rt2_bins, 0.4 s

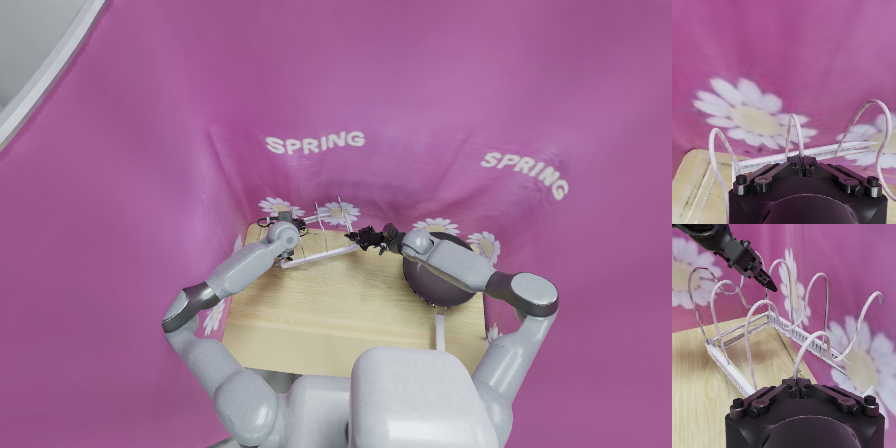R 591 48 206, 32 75 -58, 92 -38 1, 3. L 643 245 219, 64 4 -76, 12 -99 5, 3. Camera 64 57 1346, 45 3 -89, 6 -100 0

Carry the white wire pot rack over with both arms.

0 97 92 127 128 128 106 255 114 87 127 127 128 106 255
